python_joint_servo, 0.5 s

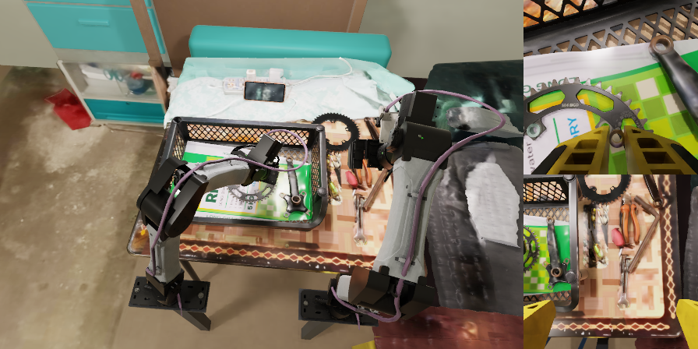R joints -12 77 98 -82 -5 -11, 278 -276 304, 49 -2 -87, 0 -100 2, 94. L joints -35 108 68 -16 -10 -16, 390 -13 52, 54 -17 -83, -28 -96 2, 11. Camera -167 -31 922, 53 3 -85, 7 -100 1
right.servo_j([-0.207, 1.341, 1.710, -1.437, -0.083, -0.192])
right.gripper.move(0.094)
left.servo_j([-0.614, 1.893, 1.189, -0.288, -0.167, -0.286])
left.gripper.move(0.011)

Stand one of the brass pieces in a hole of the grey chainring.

left.servo_j([-0.606, 1.910, 1.180, -0.259, -0.193, -0.280])
left.gripper.move(0.006)
